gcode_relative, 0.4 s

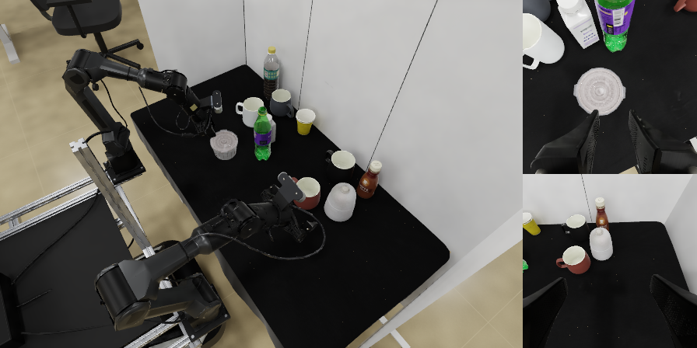R 301 -292 272, 78 3 -63, 3 -100 0, 101. L 284 167 174, 34 -11 -93, -42 -90 -4, 36. Camera -10 -604 1016, 32 50 -81, 84 -55 -1

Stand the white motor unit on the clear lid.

T1 G91 G1 X43.3 Y9.0 Z-19.2 A-0.4 B3.7 C1.0 S100.6
T2 G91 G1 X-18.1 Y25.5 Z22.3 A-0.9 B-1.9 C4.1 S36.2
